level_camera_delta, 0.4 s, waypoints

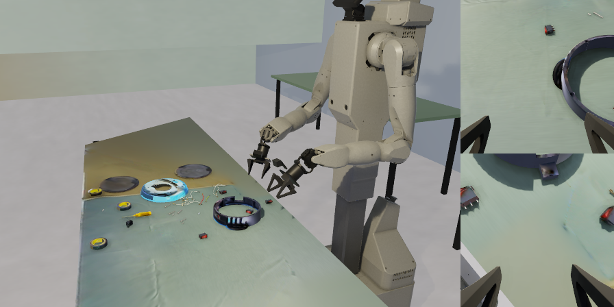R 128 808 1905, -29 83 -48, -93 -12 35, 66. L 181 734 1544, -73 59 -33, -31 14 94, 89. Base. Camera 898, 0 34 94, 100 0 0

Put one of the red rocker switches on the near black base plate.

R542526437512464489490 B500500500
